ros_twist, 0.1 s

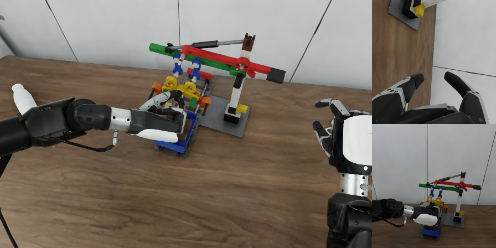R 527 -301 188, 75 26 -61, 62 7 78, 30, tips -9 130 179, -6 181 173, -12 129 110, -34 125 105, -51 127 109. L 558 22 158, 97 -24 -3, -19 -67 -72, 13, tips 51 140 168, 46 173 161, 41 132 105, 62 128 97, 78 128 96. Camera 170 -50 759, 46 6 -88, 12 -99 -1

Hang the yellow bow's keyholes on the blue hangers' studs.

right_twist: {linear: {x: 0.000, y: 0.000, z: 0.000}, angular: {x: 0.00, y: 0.00, z: 0.00}}
right_gripper: {position: 0.035}
right_thumb: {thumb_x: 0.000, thumb_y: 0.000, thumb_z: 0.000}
right_index: {index_x: 0.000, index_y: 0.000, index_z: 0.000}
right_middle: {middle_x: 0.000, middle_y: 0.000, middle_z: 0.000}
right_ring: {ring_x: 0.000, ring_y: 0.000, ring_z: 0.000}
right_little: {little_x: 0.000, little_y: 0.000, little_z: 0.000}
left_twist: {linear: {x: 0.021, y: 0.002, z: 0.003}, angular: {x: -0.03, y: 0.00, z: -0.01}}
left_gripper: {position: 0.000}
left_thumb: {thumb_x: 0.000, thumb_y: 0.000, thumb_z: 0.000}
left_index: {index_x: 0.000, index_y: 0.000, index_z: 0.000}
left_middle: {middle_x: 0.000, middle_y: 0.000, middle_z: 0.000}
left_ring: {ring_x: 0.000, ring_y: 0.000, ring_z: 0.000}
left_little: {little_x: 0.000, little_y: 0.000, little_z: 0.000}
